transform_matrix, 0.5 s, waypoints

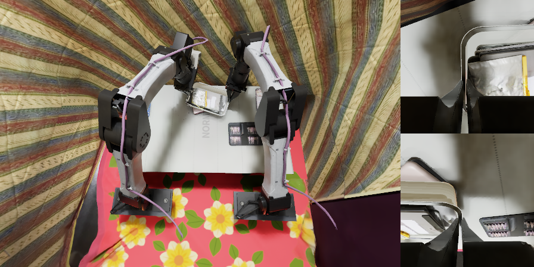R 408 -98 55, -9 12 -99, -30 -95 -9, 3. L 434 72 58, 27 -22 -94, -30 -95 13, 3. Camera 43 0 714, 30 3 -95, 3 -100 -2
right matrix: 0.951 -0.296 -0.090 0.408 -0.285 -0.951 0.117 -0.098 -0.120 -0.086 -0.989 0.055; gripper: 0.003
left matrix: 0.916 -0.296 0.270 0.434 -0.242 -0.946 -0.216 0.072 0.319 0.133 -0.938 0.058; gripper: 0.003

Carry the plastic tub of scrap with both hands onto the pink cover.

right matrix: 0.951 -0.297 -0.091 0.408 -0.284 -0.950 0.131 -0.097 -0.125 -0.098 -0.987 0.059; gripper: 0.020
left matrix: 0.916 -0.296 0.271 0.434 -0.244 -0.947 -0.210 0.073 0.319 0.127 -0.939 0.062; gripper: 0.020
